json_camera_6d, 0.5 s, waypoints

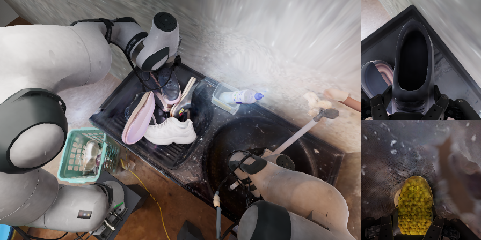R 360 278 901, -1 35 94, 99 -13 6, 60. L -75 -242 826, -9 12 99, 95 -29 12, 77. Camera 1572, 1 -35 -94
{"right": {"position": [0.360, 0.278, 0.901], "rotation": [-0.145, -0.927, 0.347, 0.989, -0.134, 0.057], "gripper": 0.060}, "left": {"position": [-0.075, -0.242, 0.826], "rotation": [-0.304, -0.949, 0.082, 0.948, -0.293, 0.124], "gripper": 0.077}}

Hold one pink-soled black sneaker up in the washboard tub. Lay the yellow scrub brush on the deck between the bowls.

{"right": {"position": [0.349, 0.231, 0.773], "rotation": [-0.144, -0.927, 0.346, 0.990, -0.133, 0.056], "gripper": 0.019}, "left": {"position": [-0.076, -0.282, 0.697], "rotation": [-0.310, -0.947, 0.079, 0.947, -0.300, 0.114], "gripper": 0.037}}
